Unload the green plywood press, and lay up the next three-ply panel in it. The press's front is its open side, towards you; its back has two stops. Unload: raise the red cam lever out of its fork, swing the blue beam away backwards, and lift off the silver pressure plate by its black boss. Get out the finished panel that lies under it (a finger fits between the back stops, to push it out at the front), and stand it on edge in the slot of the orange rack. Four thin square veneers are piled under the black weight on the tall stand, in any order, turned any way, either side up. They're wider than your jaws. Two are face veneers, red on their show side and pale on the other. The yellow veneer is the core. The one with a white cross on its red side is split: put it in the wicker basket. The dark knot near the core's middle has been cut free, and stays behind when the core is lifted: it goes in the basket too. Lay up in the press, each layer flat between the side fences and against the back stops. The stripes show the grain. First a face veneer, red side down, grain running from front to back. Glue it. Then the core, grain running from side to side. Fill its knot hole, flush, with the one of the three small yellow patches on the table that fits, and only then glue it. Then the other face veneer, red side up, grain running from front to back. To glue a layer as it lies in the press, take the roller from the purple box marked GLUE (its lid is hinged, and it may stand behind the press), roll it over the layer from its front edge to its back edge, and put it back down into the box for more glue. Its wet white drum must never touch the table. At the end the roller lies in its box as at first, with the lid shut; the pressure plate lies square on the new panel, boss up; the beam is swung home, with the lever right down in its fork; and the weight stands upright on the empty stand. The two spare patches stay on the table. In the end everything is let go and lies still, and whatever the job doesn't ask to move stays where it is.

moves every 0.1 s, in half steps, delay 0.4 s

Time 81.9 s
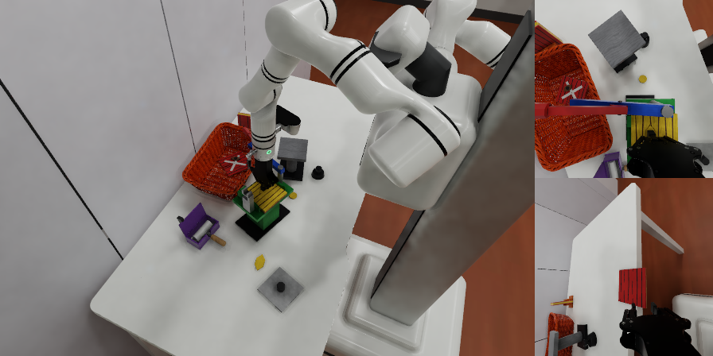C550 R615725456443567548563573473034e652616418 L498695402501600499572499431000e516563384

L420470492506410506533
L406492483507404505525
L406510474509404504507
Re508496510 L417540450512408505500
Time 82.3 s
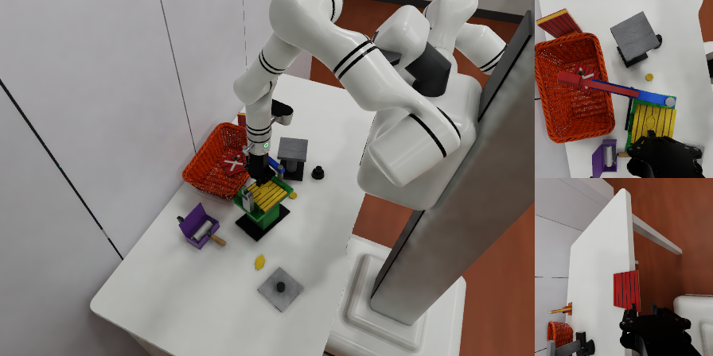C550 R615727457443566550561574472034e650621418 L491687400499600500591501458007e516560382

Re509496511 L429562434514412504500
L456588424516418505500
L471602431520426507500
L497602437519438505500
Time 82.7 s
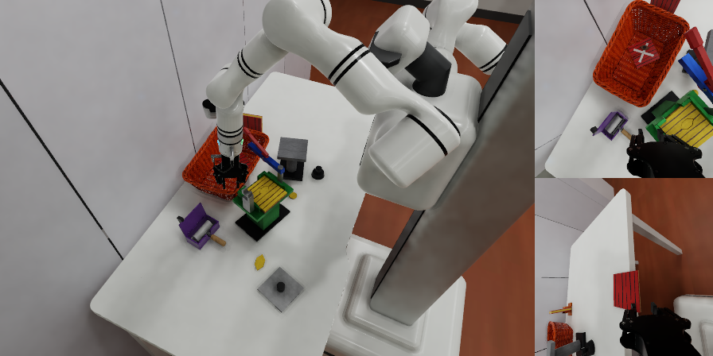C550 R615727458443565550561574472034e650621419 L471688395492600505596507527032e511565379

L498592446516448507500
L504566461511466503500
L500542468505478502500
L498518485503490501500
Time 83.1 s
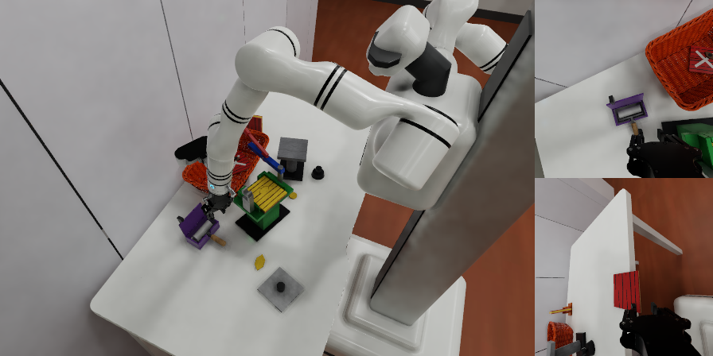C550 R615727458443565550561574472034e651621420 L465709382482597513565502576032e499577367

L499506494
hold
hold
hold
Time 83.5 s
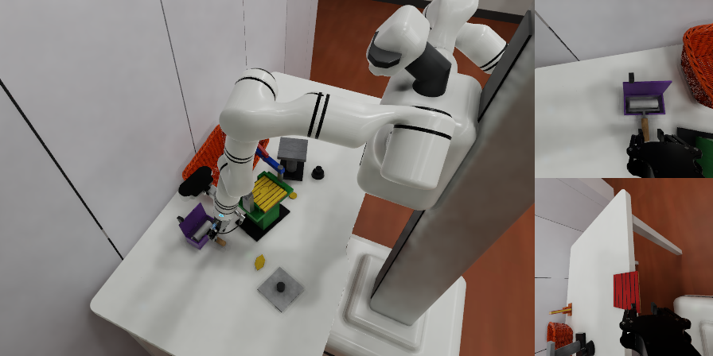C550 R615727458443566550561574472034e651621420 L465717377479597514554500584032e494584358

hold
R494504501 L500508500
R487508505 L499514503500498500500
R479512507 L504526503
R474514510 L504532503500496500500
R467510514 L501534502
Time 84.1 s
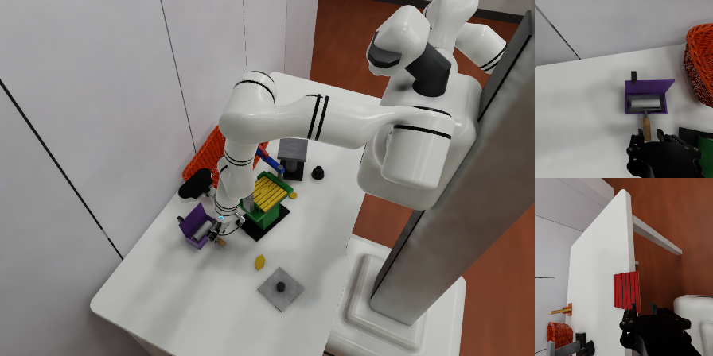C550 R615727458443565550561574472034e651621420 L465717377478597515554500584032e494585358

R464504518 L497532504
R479486512 L499526503
R496472500 L503522501
R504466498 L502514499
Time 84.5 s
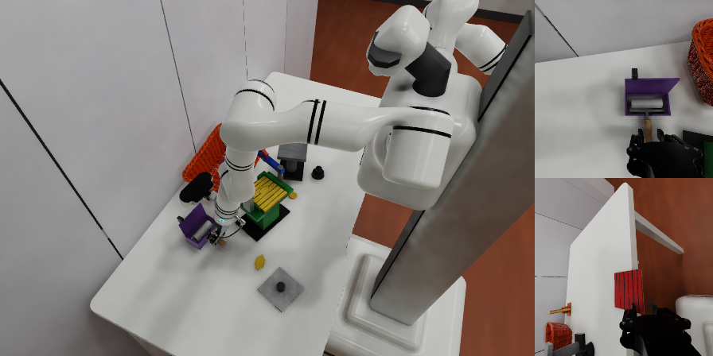C550 R610729460443565549561574472034e651621420 L464722378478596514553500585032e494590358

R502464499 L503506496
R498466501499502498490 L501502497500500500475
R498472501499502498490 L502500499500500500475
R495476503497502499485e513470502 L500500500498500501484
